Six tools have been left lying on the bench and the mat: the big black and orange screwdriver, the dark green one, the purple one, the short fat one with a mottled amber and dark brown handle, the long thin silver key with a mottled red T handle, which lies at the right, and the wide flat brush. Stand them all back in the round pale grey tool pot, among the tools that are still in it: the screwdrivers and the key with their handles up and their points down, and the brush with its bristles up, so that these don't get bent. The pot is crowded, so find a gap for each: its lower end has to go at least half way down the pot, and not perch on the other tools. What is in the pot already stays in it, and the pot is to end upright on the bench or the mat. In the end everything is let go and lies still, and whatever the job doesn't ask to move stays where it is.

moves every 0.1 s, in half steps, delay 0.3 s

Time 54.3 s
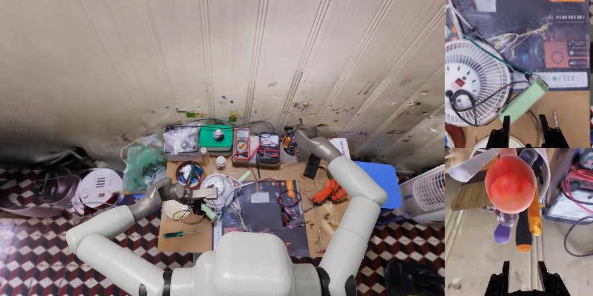C564 R588784411501579561400506493040e614703301 L476809317541591494502492400041e394713272

R472474452502498502500 L415528423502492522500
R479478462 L426526434502492520500
R488486475 L452526458501494514500
R491490485 L471528468499496508500
R495494494 L487522487
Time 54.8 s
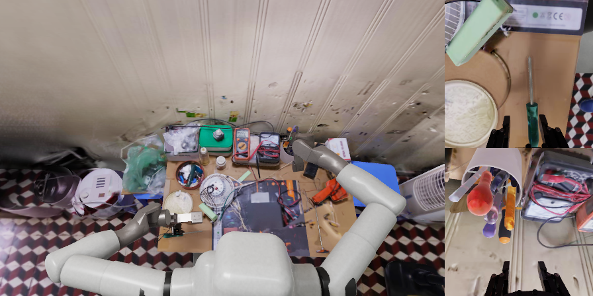C564 R579776397500579561400505493040e623699295 L452819299522598499508498400041e387708256

R498496498 L493518495
L502510500
L504504498
hold
hold
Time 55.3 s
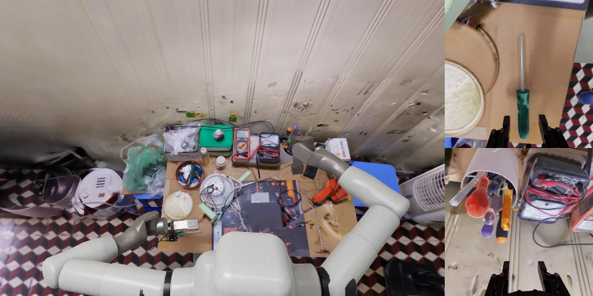C564 R577775394499579561400505492040e624699293 L444824293515599501511499401041e386708253

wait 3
L500522500
L498544502
L496546498
L498538498
L498534498
L498534498
